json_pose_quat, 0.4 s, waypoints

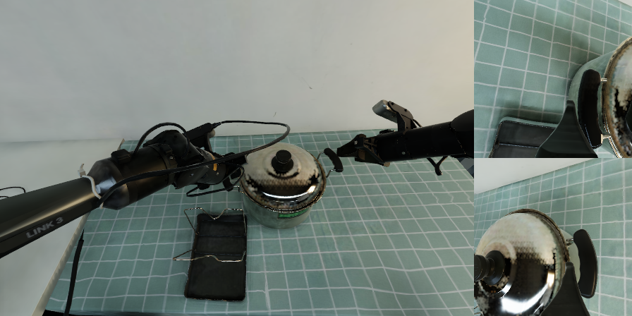R 365 -235 179, 51 47 -73, 11 -87 -48, 57. L 327 76 172, 52 -21 -83, 12 -94 31, 50. Camera 16 30 573, 67 3 -75, -1 -100 -5
{"right": {"position": [0.365, -0.235, 0.179], "rotation": [0.255, -0.929, 0.014, -0.269], "gripper": 0.057}, "left": {"position": [0.327, 0.076, 0.172], "rotation": [0.138, 0.951, 0.100, 0.257], "gripper": 0.050}}

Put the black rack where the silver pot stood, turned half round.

{"right": {"position": [0.272, -0.286, 0.210], "rotation": [0.084, -0.932, 0.032, -0.350], "gripper": 0.068}, "left": {"position": [0.302, 0.105, 0.204], "rotation": [0.109, 0.966, -0.032, 0.231], "gripper": 0.051}}
